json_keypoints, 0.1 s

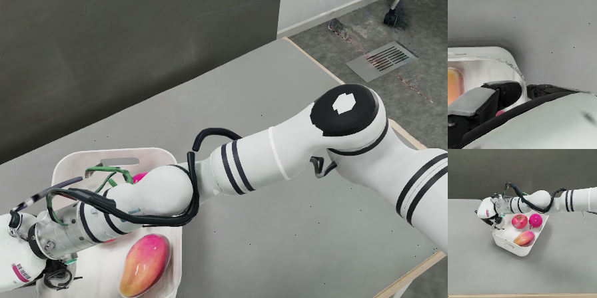R 494 267 78, 9 0 -100, 64 76 5, 2, tips 5 56 154, 3 82 158, -3 67 86, -21 69 81, -40 70 71. Camera 101 266 752, 46 -42 -78, -68 -73 -1
{"arm": {"points": [484.0, 267.2, 197.5, 487.3, 258.5, 77.4, 501.6, 275.5, 78.6], "thumb": [4.9, 55.8, 153.8], "index": [2.7, 82.0, 158.2], "middle": [-3.0, 67.3, 85.6], "ring": [-21.4, 69.1, 81.1], "little": [-40.0, 70.4, 71.5]}}

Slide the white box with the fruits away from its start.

{"arm": {"points": [485.1, 267.3, 198.2, 475.5, 244.2, 77.1, 513.8, 290.4, 80.1], "thumb": [6.1, 47.2, 156.2], "index": [3.8, 90.7, 161.6]}}
